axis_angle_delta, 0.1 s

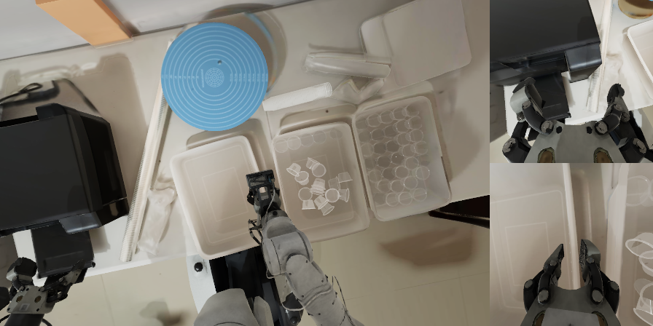R 391 -186 36, 63 8 -77, -2 -99 -12, 29. L 353 342 195, 77 -22 -60, -27 -96 0, 120. Camera 481 -164 710, -4 0 -100, -25 -97 0

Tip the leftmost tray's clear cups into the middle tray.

right position: -0.4 -0.6 3.6; rotation: 0.43 -0.90 -0.09 0.3; gripper: 3.0
